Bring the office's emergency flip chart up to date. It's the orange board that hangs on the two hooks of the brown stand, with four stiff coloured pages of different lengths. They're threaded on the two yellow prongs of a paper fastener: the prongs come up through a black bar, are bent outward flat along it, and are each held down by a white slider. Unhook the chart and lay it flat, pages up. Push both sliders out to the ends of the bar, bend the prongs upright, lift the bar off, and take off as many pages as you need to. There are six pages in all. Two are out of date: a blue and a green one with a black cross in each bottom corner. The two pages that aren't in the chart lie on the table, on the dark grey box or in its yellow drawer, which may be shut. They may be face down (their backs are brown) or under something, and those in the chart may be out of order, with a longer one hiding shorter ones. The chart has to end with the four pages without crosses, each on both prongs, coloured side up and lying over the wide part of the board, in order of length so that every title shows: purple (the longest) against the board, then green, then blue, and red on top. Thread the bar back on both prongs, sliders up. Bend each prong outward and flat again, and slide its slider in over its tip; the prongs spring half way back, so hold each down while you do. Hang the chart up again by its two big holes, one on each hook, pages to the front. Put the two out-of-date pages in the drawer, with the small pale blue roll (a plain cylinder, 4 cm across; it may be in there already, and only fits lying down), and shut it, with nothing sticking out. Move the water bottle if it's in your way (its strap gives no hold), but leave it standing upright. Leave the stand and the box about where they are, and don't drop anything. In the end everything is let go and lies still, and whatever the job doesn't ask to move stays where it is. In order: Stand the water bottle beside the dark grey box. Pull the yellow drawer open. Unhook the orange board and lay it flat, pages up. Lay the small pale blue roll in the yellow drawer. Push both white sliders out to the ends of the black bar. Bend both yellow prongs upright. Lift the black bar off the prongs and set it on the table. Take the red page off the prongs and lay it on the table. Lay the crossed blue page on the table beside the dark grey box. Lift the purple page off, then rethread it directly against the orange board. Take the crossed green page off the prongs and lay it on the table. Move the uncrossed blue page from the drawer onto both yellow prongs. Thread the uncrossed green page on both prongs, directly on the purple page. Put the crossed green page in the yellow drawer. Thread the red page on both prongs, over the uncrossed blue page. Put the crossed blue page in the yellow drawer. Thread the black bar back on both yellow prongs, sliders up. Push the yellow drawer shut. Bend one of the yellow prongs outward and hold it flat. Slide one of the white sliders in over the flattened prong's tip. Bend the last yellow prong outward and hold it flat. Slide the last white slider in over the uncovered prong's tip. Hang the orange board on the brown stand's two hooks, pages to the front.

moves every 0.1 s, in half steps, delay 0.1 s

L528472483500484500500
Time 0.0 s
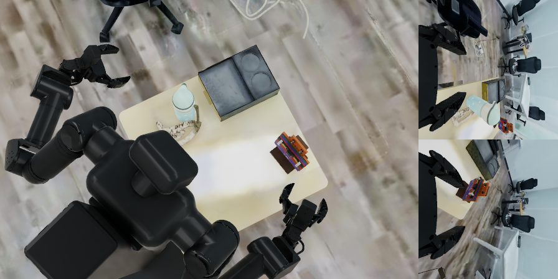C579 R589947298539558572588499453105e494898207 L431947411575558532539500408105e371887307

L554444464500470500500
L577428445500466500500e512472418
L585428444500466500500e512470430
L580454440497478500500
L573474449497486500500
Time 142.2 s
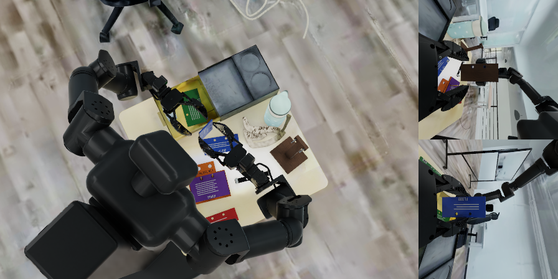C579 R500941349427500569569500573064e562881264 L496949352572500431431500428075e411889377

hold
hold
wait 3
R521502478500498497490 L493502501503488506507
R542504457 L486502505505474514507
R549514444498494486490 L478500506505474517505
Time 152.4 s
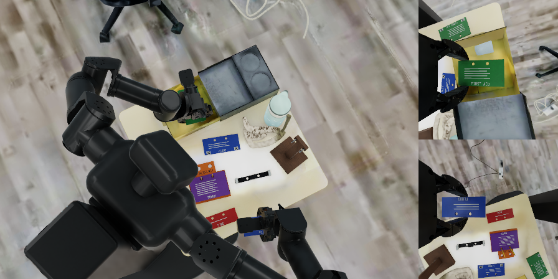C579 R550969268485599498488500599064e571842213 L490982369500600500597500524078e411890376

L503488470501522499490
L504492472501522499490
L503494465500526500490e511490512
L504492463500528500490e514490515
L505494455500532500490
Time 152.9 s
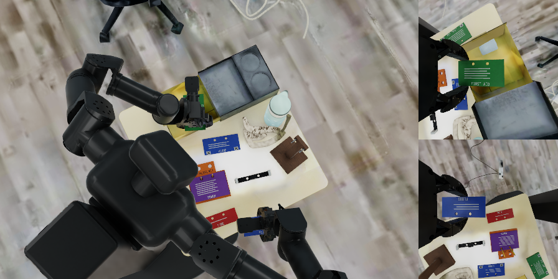C579 R550969268485599498488500599064e571842213 L490979360500600500600500503078e411888378

L504496451501536499490
L505496446500536500490
L504496448500536500490
L506496454501534499490
L505498458500530500490
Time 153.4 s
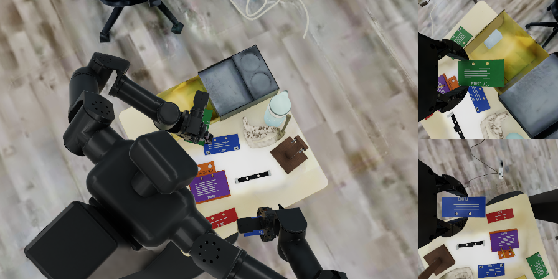C579 R550969268485599498488500599064e571842213 L490979348500600500596500472078e415888379

L506498459500528500490
L505498461501530499490e529494508
L503498459501530499490e531492510
L505498461500530500490
L506498459500530500490
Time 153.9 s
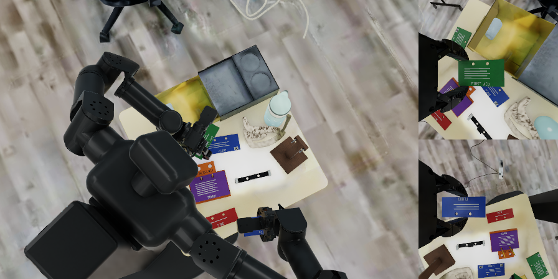C579 R550969268485599498488500599064e571842213 L490979336500600500585500448078e421888380

L503498462501530499490
L503498462501530499490
L503498459500528500490
L505498455500532500490
L505500452501538499490e552494498
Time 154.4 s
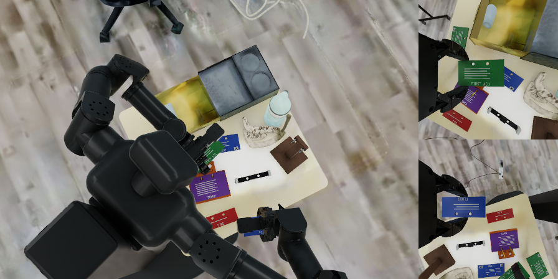C579 R550969268485599498488500599064e571842213 L490979325500600499568499427078e428889378

L506500451501536499490e557492497
L505500455501536499490
L503500459500532500490
L504500466503526500490
L505498482501516499490
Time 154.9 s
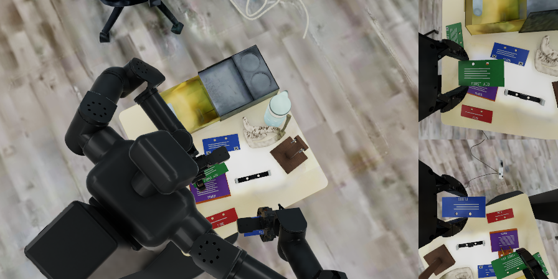C579 R550969268485599498488500599064e571842213 L490979311500600500541500409078e440888376

L504500483500514500490
L505500485501514499490e534488499
L503498486501510499490e533486500
L503498492501510499490
L503498489500510500490
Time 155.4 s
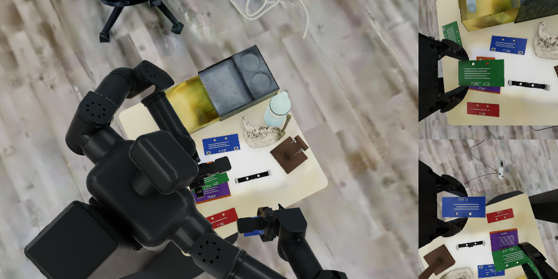C579 R550969268485599498488500599064e571842213 L490979308500600500532500405078e446887375

L505500490500510500490
L505500493500508500490
L503500492501508499490
L503498492501508499490
L503500492500508500490e521492497
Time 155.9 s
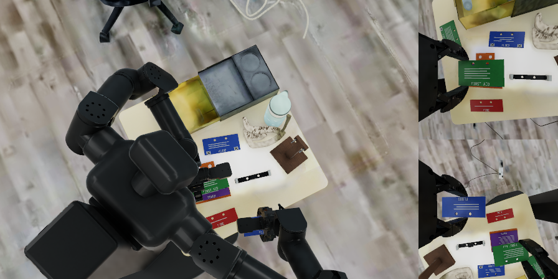C579 R550969268485599498488500599064e571842213 L490979304500600499525499403078e449887374

L506500497e518492499
L506500503
L504500504
L503498503
L504498502
L504498502
L503500503
L504500502
L504498502
L503498503
L504498502
L504498502
L503500503
L503500503
L504498502
L506498503
L506500503
L504500502
L504498502
L504498502
L504498502
L504498502
L504498502
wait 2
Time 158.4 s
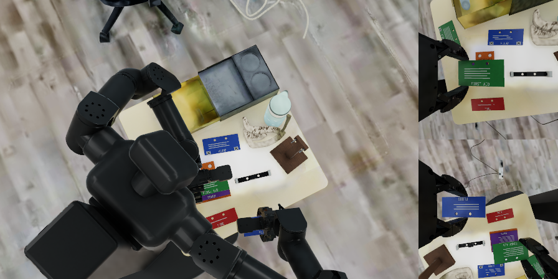C579 R550969268485599498488500599064e571842213 L491979304500600499522499403078e451886374

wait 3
L500504500
L500508503500498500490
L500512503
L500514503
L499514501
L497514500
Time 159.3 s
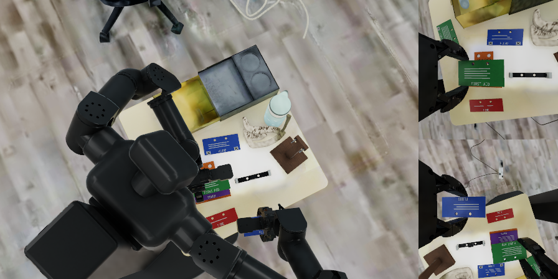C579 R550969268485599498488500599064e571842213 L491980304500600499523499403078e451886373

L496514498
L496514498501498501490
L500500500500500500490
L500500500
hold
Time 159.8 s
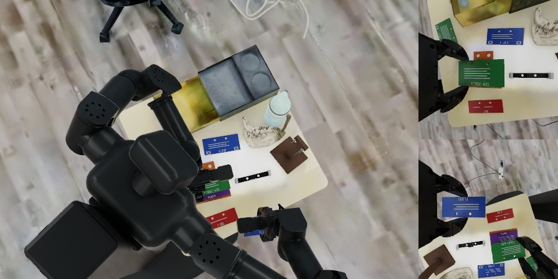C579 R550969268485599498488500599064e571842213 L492982304500600499524499403078e452887373

hold
hold
L496488501501498501490
L494476503
L499482499
L500494500
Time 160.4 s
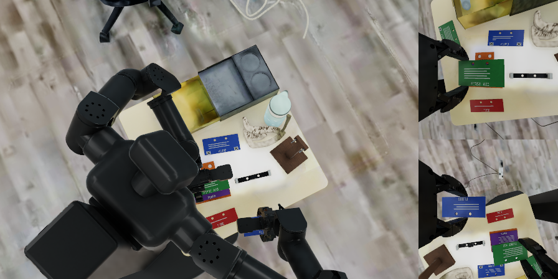C579 R550969268485599498488500599064e571842213 L491979304500600500524500403078e451886373

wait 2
L500504500
L500508500
L499512499
L497514497
L497514497
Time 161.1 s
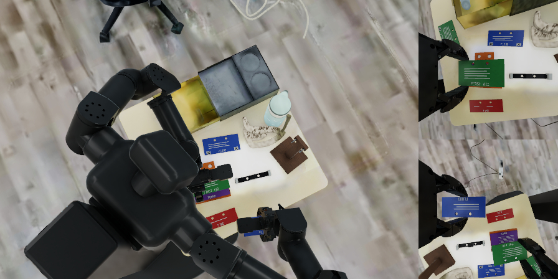C579 R550969268485599498488500599064e571842213 L491980304500600500524500403078e451887373

L499512499
L497512497
L499512499
L496514498
L497514500
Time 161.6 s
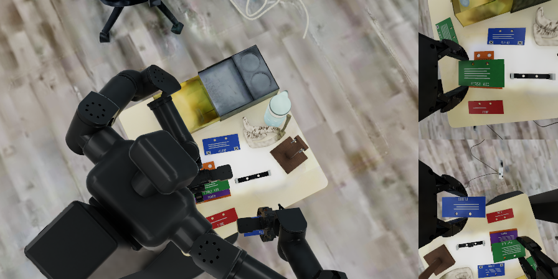C579 R550969268485599498488500599064e571842213 L491983304500600500525500403078e451887372

L497510500
L497508500
L499510499
L497514497
L497514497
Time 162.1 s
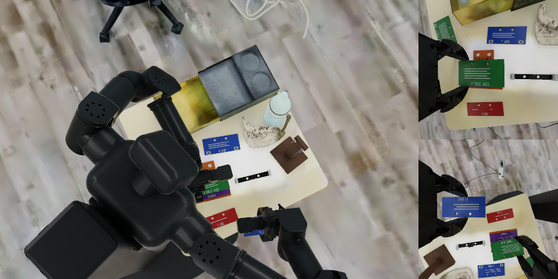C579 R550969268485599498488500599064e571842213 L491985305500600500525500403078e451888372

L496512498
L499512499
L499512499
L497510497
L496512498
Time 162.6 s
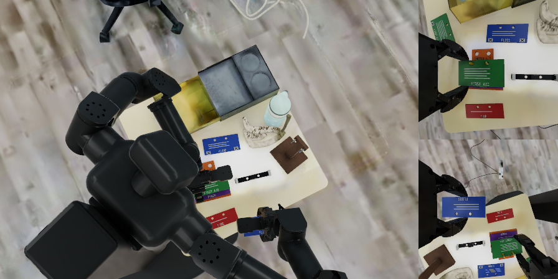C579 R550969268485599498488500599064e571842213 L491988305500600500525500403078e451889370

L497512497e491514490
L497512497e488514490
L497512497
L497512500
L499512501
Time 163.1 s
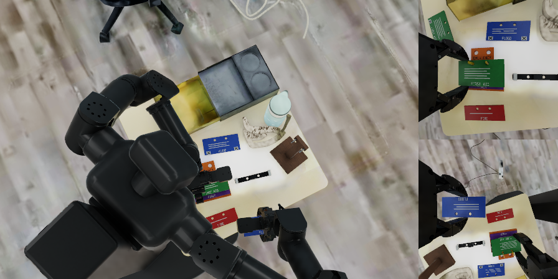C579 R550969268485599498488500599064e571842213 L491990304500600500525500403078e450891369

L499512499
L499512499
L497512497
L496512498e489514488
L496512498e486514488
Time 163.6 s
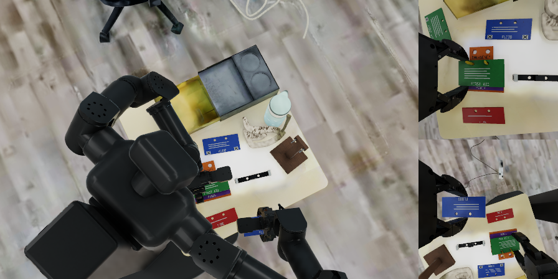C579 R550969268485599498488500599064e571842213 L491993304500600500524500403078e450891368

L497512497
L499510499
L499506499
L500500500
hold
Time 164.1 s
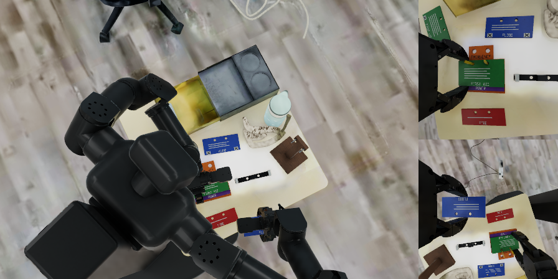C579 R550969268485599498488500599064e571842213 L491994304500600500524500403078e449893367

L500498500
hold
L500500500500500500515
L499500501500500500515
L499500501500500500512
L500500500500500500506
hold
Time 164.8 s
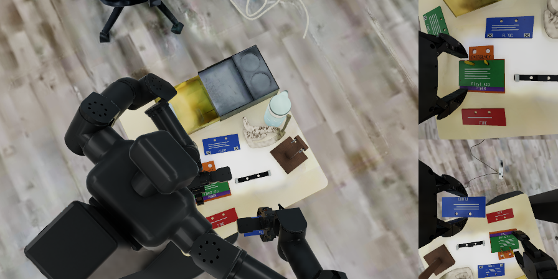C579 R550969268485599498488500599064e571842213 L491994304500600500524500403091e449893367

hold
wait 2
L500470500
L500440500
L504452499
L501462501499496499500
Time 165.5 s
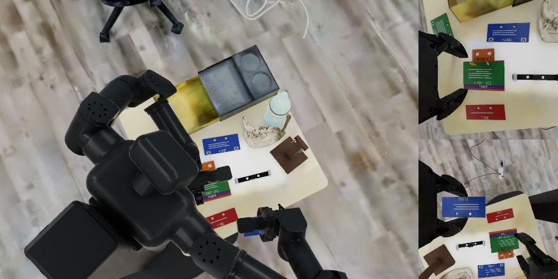C579 R550969268485599498488500599064e571842213 L491987304500600500524500403092e447891370

L494458503500494500500
L488472508500482500500
L484492512499470499500
L474506513499466501500
L474506510499468501500
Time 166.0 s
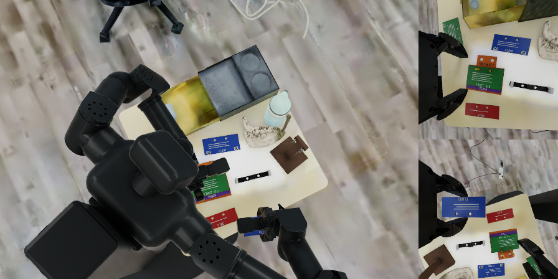C579 R550969268485599498488500599064e571842213 L489982307500600500540500408092e441891372

L474506513499466501500
L471508513499464501500
L471508513500464500500
L471508513500464500500
L473508512499466501500e463502501
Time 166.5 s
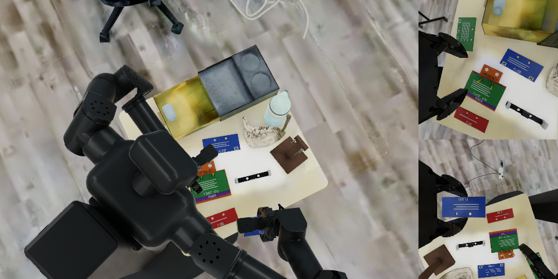C579 R550969268485599498488500599064e571842213 L483983311500600501567500425092e429894372

L473508512499468501500e469500501
L476506509499472501500
L476506509499474501500
L481506509500474500500
L480506510500472500500
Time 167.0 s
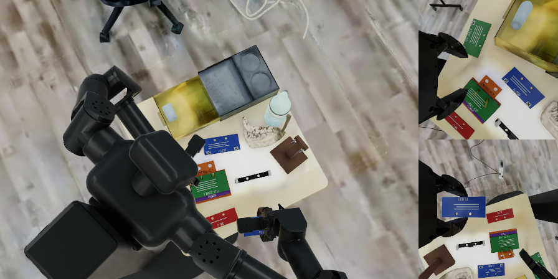C579 R550969268485599498488500599064e571842213 L478985315500600500584500446092e420895372

L476506509497470500500
L475508512499470501500
R478504520500498500490 L478506509500474500500
R454508539500496497490 L481504506500476500500
R443506547502494496490 L481506506499478501500e487500498
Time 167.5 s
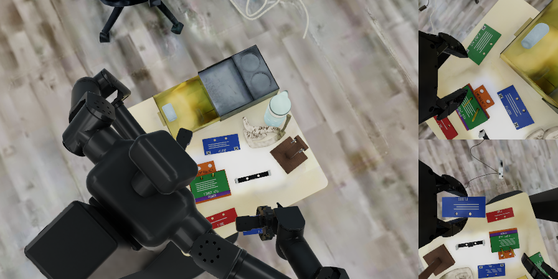C579 R547970272487599498488500599064e573843218 L472987319500600500596500471092e412896369

R440508544500494497490 L487504507500482500500e492498500
R439510545501494499490 L487504507500484500500
R437510550503492497490e510540567 L486504505500484500500
R456506529 L489502502499490501500
R455506531500496500490 L490502504500488500500
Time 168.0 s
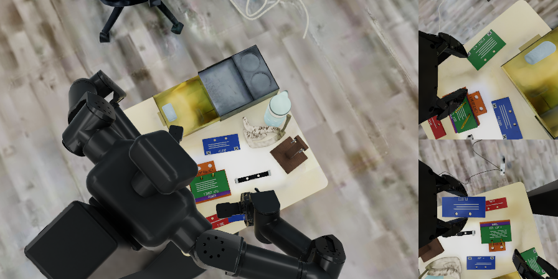C579 R534972283490600499484500599064e577850235 L470988320500600500599500485092e409896368

R453508540499496496490 L487504509500480500500
R449506542501494499490 L483504505499482501500
R446506539501496499490 L484504506499480501500
R447508543502496496490 L483506508500476500500
R446506539501494499490 L481506506500480500500
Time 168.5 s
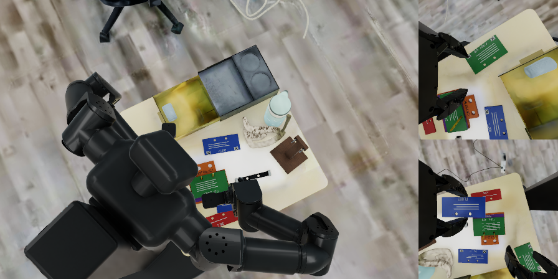C579 R524974291494600499482500598064e576858247 L467988323500600500600500501092e406896367

R447508537500494497490 L481504506499480501500
R449510544502496496490 L484504509500476500500
R440510550503494497490e466548564 L481506509500476500500
R460506531 L484504504499486501500e490498498
R462506529499498499490 L487504507499486501500
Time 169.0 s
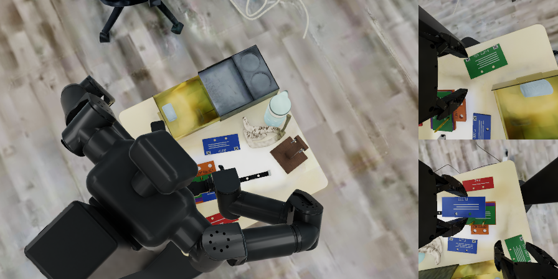C579 R512976302497600500478500598064e570868263 L463990325500600500598500520092e402897364

R465506532500498497490 L490502507500484500500
R459504535503496497490 L487504507500484500500
R468506524 L489504502500486500500
R474504521 L490502504500490500500
R488502511 L487502504499484501500
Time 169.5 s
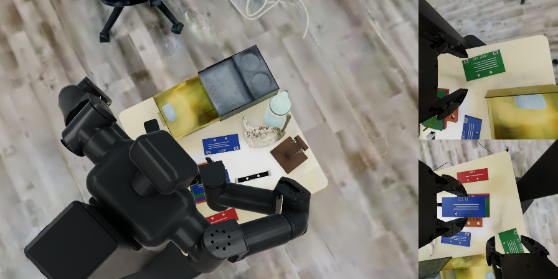C579 R504978308499600500476500597064e564873272 L461990327500600500595500532092e399897362

R496500504 L483504508499478501500
L484504506500480500500
L489502502500490500500
L491502502500492500500
L491504505500488500500
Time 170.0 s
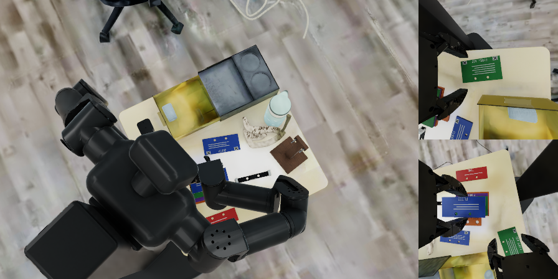C579 R503978309499600500476500597064e563874273 L459991329500600500589499545092e396897360

L488504505499486501500
L487502504499486501500
L488502505500488500500
L493502501500494500500
L494500500e488500487
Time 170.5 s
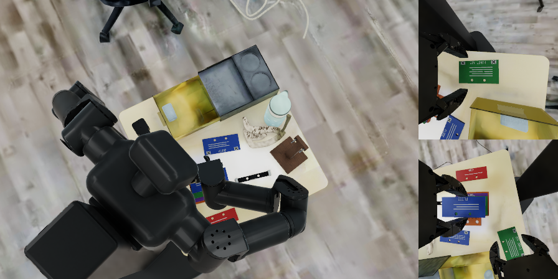C579 R503978309499600500476500597064e563874274 L457992330500600500584500554092e394897358

Le489500488
L494502497
hold
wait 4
R500506500
R499512501
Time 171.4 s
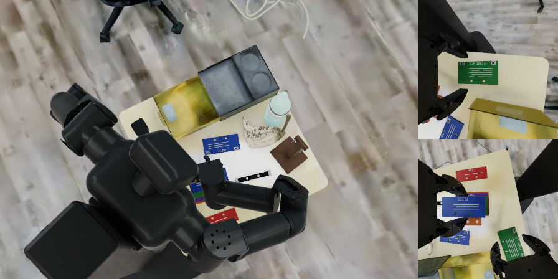C579 R503978309500600500476500597064e563874274 L456992330500600500584500554092e393897357

R496512501
R497512500
R499514501
R500516500
R499516501
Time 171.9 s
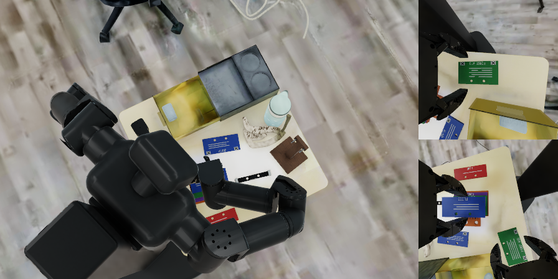C579 R503981309500600500477500597064e562876274 L456992330500600500584500554092e393897357

R497510500
R500510500
R500512500
R500516500
R500516500
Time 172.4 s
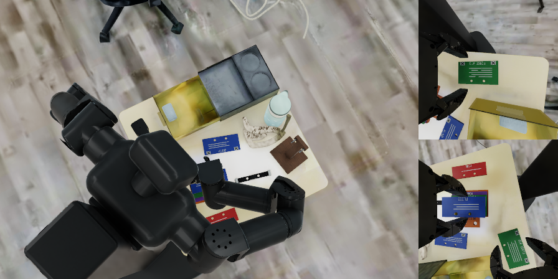C579 R503984310500600500477500597064e561877273 L456992330500600500584500554092e393897357

R499514499
R499514499
R499514499
R499516499
R499516499
